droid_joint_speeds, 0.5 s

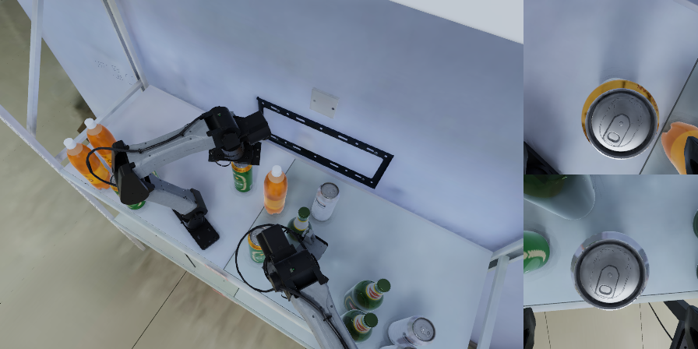R joints 77 85 83 -80 16 60, 106 -48 200, 30 8 -95, 27 -96 0, 95. L joints -14 65 69 -84 -19 -58, 196 317 202, 24 27 -93, 72 -69 -2, 97. Camera -83 -144 1029, 31 38 -87, 78 -63 0

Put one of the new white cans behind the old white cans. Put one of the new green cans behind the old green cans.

[0.00, 0.01, 0.01, 0.00, 0.00, 0.00, 0.02, -0.04, 0.00, -0.03, 0.03, 0.00, 0.02, 0.02]
